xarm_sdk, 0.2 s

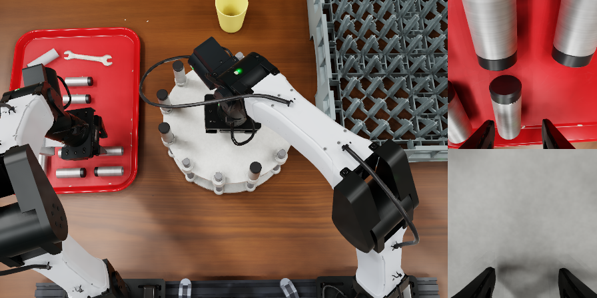R 330 22 119, 10 9 -99, 1 -100 -9, 47. L 316 296 45, 5 -29 -96, 100 1 5, 35. Camera 27 36 915, 30 -1 -95, -1 -100 0
right.set_servo_cartesian([330.4, 22.4, 118.6, -174.8, -5.8, -0.1])
right.set_gripper_position(436)
left.set_servo_cartesian([316.3, 295.8, 44.7, 176.8, 16.7, 89.7])
left.set_gripper_position(325)

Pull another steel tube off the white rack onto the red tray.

right.set_servo_cartesian([323.3, 12.5, 91.3, -177.8, -2.8, 0.1])
right.set_gripper_position(444)
left.set_servo_cartesian([309.8, 274.8, 90.5, 167.9, 10.7, 80.1])
left.set_gripper_position(335)
